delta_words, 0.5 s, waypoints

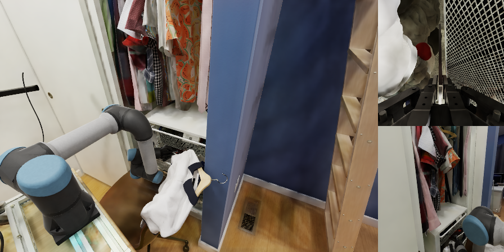R -106 840 929, 91 25 34, 18 -96 21, 7. Camera 636, -1 56 83, 100 1 0

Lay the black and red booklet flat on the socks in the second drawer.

R right 10 down 3 near 1 tipnear 1 cw 2 close 7
